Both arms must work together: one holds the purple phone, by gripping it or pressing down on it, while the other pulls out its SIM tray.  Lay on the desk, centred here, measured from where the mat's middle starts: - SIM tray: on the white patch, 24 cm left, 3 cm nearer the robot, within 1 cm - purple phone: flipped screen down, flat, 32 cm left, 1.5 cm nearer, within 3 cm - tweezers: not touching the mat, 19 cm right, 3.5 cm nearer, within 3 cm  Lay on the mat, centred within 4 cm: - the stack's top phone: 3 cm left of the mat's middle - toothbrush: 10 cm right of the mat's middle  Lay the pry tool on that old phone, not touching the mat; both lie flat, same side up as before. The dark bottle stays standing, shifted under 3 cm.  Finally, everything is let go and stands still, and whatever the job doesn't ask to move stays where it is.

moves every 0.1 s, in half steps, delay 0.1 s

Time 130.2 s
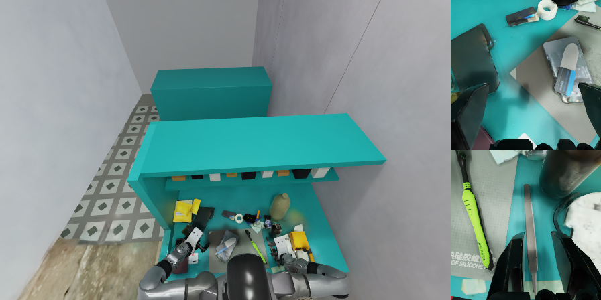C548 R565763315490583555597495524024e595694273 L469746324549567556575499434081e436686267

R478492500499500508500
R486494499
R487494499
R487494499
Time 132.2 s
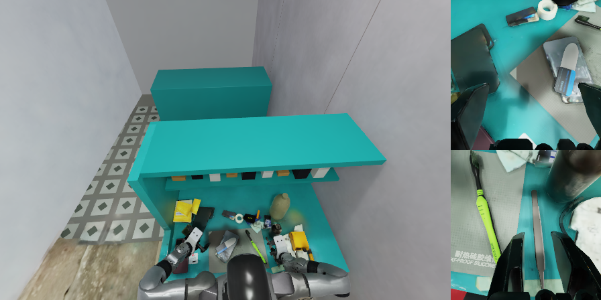C548 R562761315487582555597499524024e595692274 L469746324549567556575499434081e436686267

done
